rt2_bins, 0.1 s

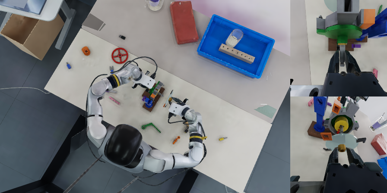R 311 -103 73, 32 78 -54, 90 -7 43, 20. L 327 41 79, -5 -48 -88, -99 13 -2, 12. Camera 49 -72 1468, 16 7 -98, 40 -91 0

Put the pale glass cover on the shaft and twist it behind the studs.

0 128 131 128 131 131 128 255 128 128 128 128 128 128 255
